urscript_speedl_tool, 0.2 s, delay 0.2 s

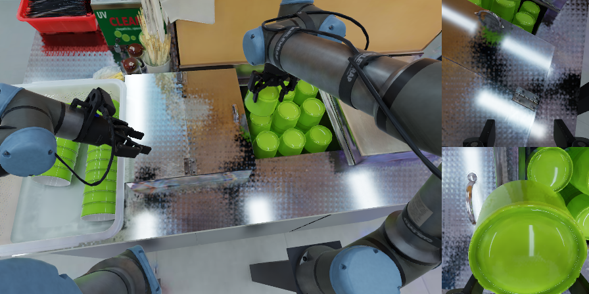R 196 667 498, -5 95 -30, 99 9 14, 85. L -172 630 312, 69 72 12, 47 -31 -83, 61. Camera 878, 6 90 44, 100 -6 0

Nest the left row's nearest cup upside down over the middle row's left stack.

speedl(in_tool([0.050, 0.028, 0.187, -0.04, 0.03, 0.00]), a=5) # right
rq_move(55) # right
speedl(in_tool([-0.032, -0.005, -0.042, -0.01, -0.01, 0.00]), a=5) # left
rq_move(0) # left
